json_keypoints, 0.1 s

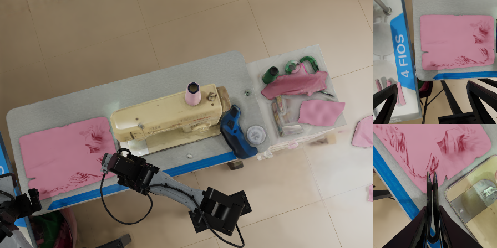R 253 24 81, 30 34 -89, 78 -62 3, 18. L 268 331 222, 39 -4 -92, -9 -100 1, 98. Camera 95 -140 1487, 16 -6 -99, -36 -93 0
{"right": {"points": [216.3, -16.1, 187.8, 237.7, 36.4, 80.3, 267.7, 12.5, 81.4]}, "left": {"points": [221.1, 336.2, 332.5, 262.5, 272.2, 222.5, 273.7, 389.8, 221.8]}}

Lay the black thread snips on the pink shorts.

{"right": {"points": [239.3, 22.8, 186.4, 271.6, 71.4, 81.0, 287.2, 59.0, 82.0]}, "left": {"points": [221.1, 335.9, 332.3, 262.5, 271.9, 222.4, 273.7, 389.5, 221.6]}}
